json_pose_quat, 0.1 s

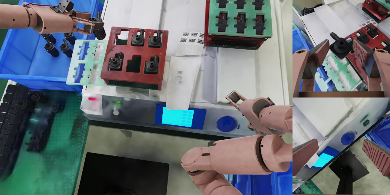R 390 -454 255, 29 -1 -96, -67 -72 -19, 81. L 591 10 379, 57 -42 -70, -56 -83 4, 49. Camera 202 -239 875, 31 11 -94, 14 -99 -7
{"right": {"position": [0.390, -0.454, 0.255], "rotation": [0.050, -0.916, 0.374, -0.138], "gripper": 0.081}, "left": {"position": [0.591, 0.010, 0.379], "rotation": [0.128, 0.885, -0.264, 0.362], "gripper": 0.049}}

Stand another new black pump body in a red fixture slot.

{"left": {"position": [0.596, -0.034, 0.390], "rotation": [0.154, 0.866, -0.316, 0.355], "gripper": 0.006}}
